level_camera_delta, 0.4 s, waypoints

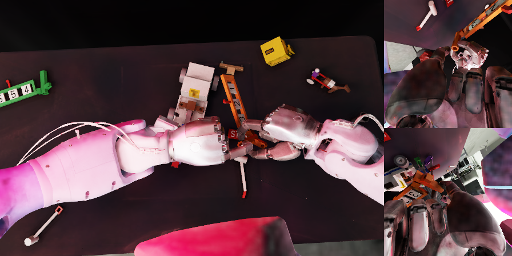R 122 762 122, -69 70 -18, 39 16 -91, 17, tips -49 -75 197, -46 -101 197, -28 -75 101, -8 -76 93, 11 -84 84. L 95 734 113, 64 73 23, 71 -68 18, 35, tips -50 73 196, -48 119 196, -28 79 97, -7 80 91, 12 87 82. Camera 946, 0 98 20, 100 0 0

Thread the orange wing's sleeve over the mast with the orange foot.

R500500500500500500483t500500500i500500500 L522527507499499499499m500500500r500500500
